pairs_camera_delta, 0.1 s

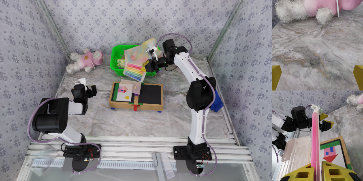R 32 -123 820, -95 27 18, 3 -48 87, 5. L -343 -19 980, -22 -48 85, 97 -17 15, 93. Camera 869, -1 -56 -83

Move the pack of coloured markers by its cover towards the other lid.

R: position x=+62 y=+20 z=-49 rotation rx=-2.0 ry=-2.5 rz=+7.0 grip=-5 | L: position x=+0 y=+0 z=+0
